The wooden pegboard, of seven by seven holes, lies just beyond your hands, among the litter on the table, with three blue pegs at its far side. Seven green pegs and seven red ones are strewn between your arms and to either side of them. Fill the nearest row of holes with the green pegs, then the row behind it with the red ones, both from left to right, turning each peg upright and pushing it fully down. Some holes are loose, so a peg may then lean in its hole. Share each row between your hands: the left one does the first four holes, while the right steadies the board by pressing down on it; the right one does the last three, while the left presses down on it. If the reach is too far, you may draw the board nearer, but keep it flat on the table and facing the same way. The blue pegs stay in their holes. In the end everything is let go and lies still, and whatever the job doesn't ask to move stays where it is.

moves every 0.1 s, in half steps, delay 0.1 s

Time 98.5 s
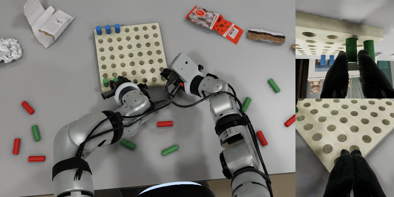C571 R514739353429549551558498582000e553699287 L484736346464569563413499451012e472678292

R507520491492500497500 L497504495
R507518491492500497500 L498504498
R507518491492502497500 L498504498
R507518491493502495500
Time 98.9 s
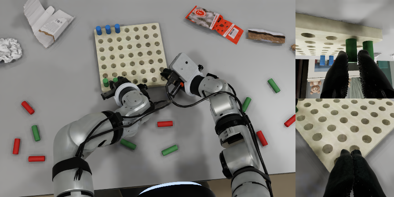C571 R514739353429549550557498582000e553699287 L484736346464569563413499451012e472679292

R507518491493502495500
R508518489494502497500
R507518491494502497500
R507518491494500497500
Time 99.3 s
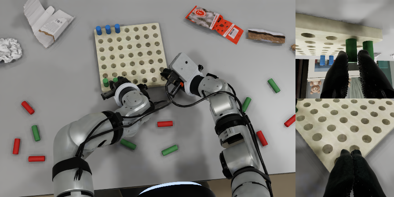C571 R514739353429550551558499582000e553699287 L484736346464569563413499451012e472679291

R507518491494500497500
R507518491494502497500
R507518491493502495500
R507518491493502495500
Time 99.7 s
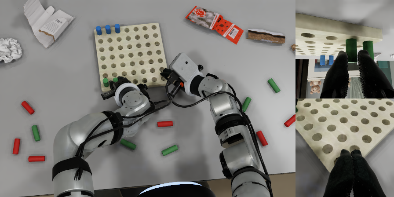C571 R514739353429549551557498582000e553699287 L484736346464569563413499451012e472679291

R508518489492500497500 L500500500500500500514
R507518491494502497500 L498498500500500500506
R507518491494502497500 L498488500
R507518491494502497500 L499474504
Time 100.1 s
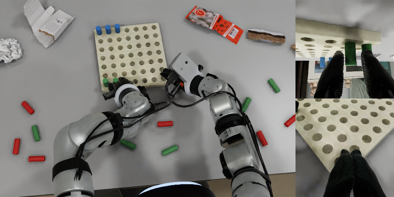C571 R514739353429550551558499582000e553699287 L483737345464569562413498451019e472679291

R508518489494500497500 L499462506
R508518489494500497500 L503454509
R507518491494500497500 L506452503504500488500
R507518491492502497500 L513456496501500480500
